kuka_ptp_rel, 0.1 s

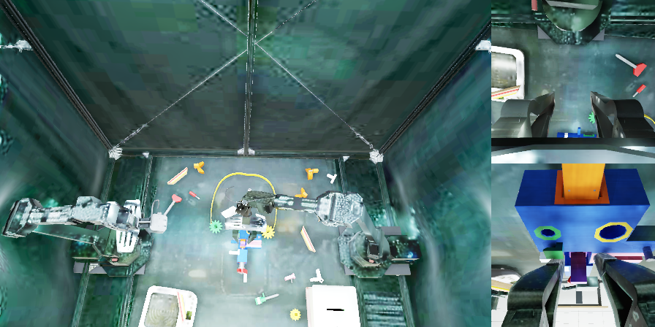R joints -16 30 -5 32 71 64, 21 7 71, -49 6 -87, -4 -100 -4, 27. L joints -3 -44 26 1 102 -4, 1 336 276, 1 -8 -100, 100 2 1, 40. Camera -226 20 1231, 44 -2 -90, 1 -100 2

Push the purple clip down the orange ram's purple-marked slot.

R: PTP_REL {A1 -0.11, A2 -0.22, A3 -0.08, A4 -0.07, A5 0.27, A6 0.02}
R: GRIP(28.3)
L: GRIP(40.6)
